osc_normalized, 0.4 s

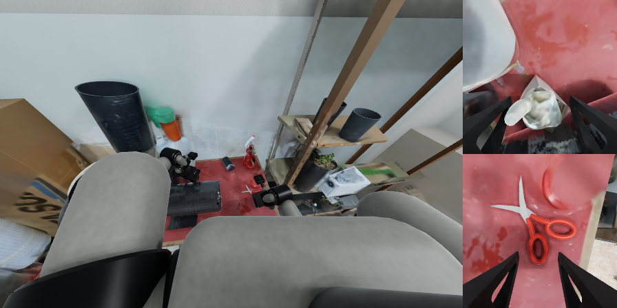R 368 -94 35, 37 12 -92, 31 -95 0, 55. L 475 281 78, 25 -9 -96, -30 -95 1, 81. Base. Camera 63 60 690, 69 0 -72, 0 -100 1

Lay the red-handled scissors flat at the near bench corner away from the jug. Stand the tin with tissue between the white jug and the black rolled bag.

[-0.026, 0.003, -0.049, -0.001, 0.025, 0.003, -0.20, 0.000, 0.000, 0.000, 0.000, 0.000, 0.000, -0.82, 0.000, 0.000, 0.000]
